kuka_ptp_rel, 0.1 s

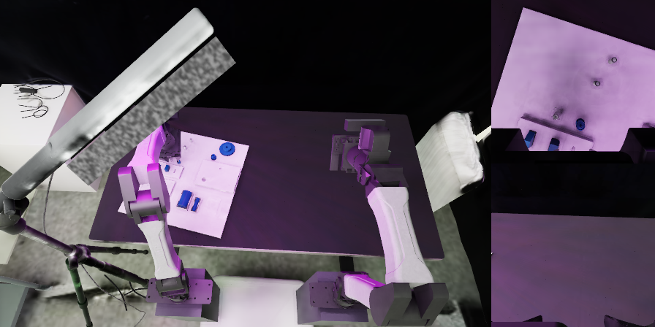R joints 1 73 73 -41 0 0, 343 -243 239, 75 2 -66, 2 -100 0, 73. L joints 10 122 100 -49 1 4, 439 325 65, 32 4 -95, 9 -100 -1, 35. Camera -105 27 998, 50 3 -87, 3 -100 -2

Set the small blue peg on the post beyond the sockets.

L: PTP_REL {A1 -0.06, A2 0.16, A3 -0.17, A4 0.12, A5 -0.01, A6 -0.15}
L: GRIP(35.2)
